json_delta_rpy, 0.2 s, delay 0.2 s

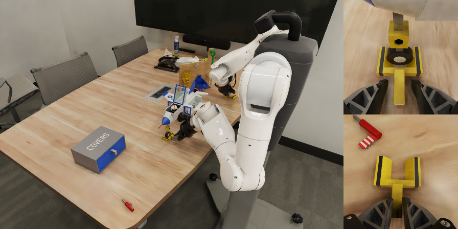R 276 -470 16, -16 -52 -84, -95 30 -1, 12. L 360 65 16, 67 1 -74, 2 -100 0, 30. Camera -65 823 744, 42 -71 -56, -86 -51 0

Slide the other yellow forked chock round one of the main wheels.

{"right": {"position": {"x": 1.8, "y": 3.6, "z": 9.4}, "rotation": {"roll": 1.3, "pitch": -1.6, "yaw": 7.9}, "grip": 0.00}, "left": {"position": {"x": -5.1, "y": 23.4, "z": 13.8}, "rotation": {"roll": -1.2, "pitch": 0.9, "yaw": -0.7}, "grip": 0.38}}
